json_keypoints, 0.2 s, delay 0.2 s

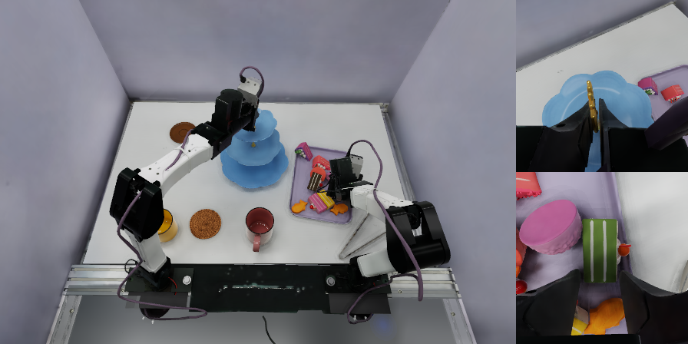R 303 -301 24, 57 -32 -75, -37 -92 11, 48. L 467 15 253, 82 -48 -31, -50 -86 1, 5. Camera -165 19 933, 52 -1 -86, 0 -100 2
{"right": {"points": [235.0, -262.5, 114.7, 316.1, -270.2, 20.3, 290.9, -332.5, 28.0]}, "left": {"points": [368.4, 73.3, 289.7, 460.5, 4.5, 253.1, 473.3, 26.4, 252.8]}}

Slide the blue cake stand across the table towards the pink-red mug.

{"right": {"points": [235.0, -262.5, 114.8, 316.2, -269.9, 20.3, 290.9, -332.8, 28.2]}, "left": {"points": [349.6, 70.2, 285.8, 445.2, 4.0, 254.5, 455.2, 21.4, 254.5]}}
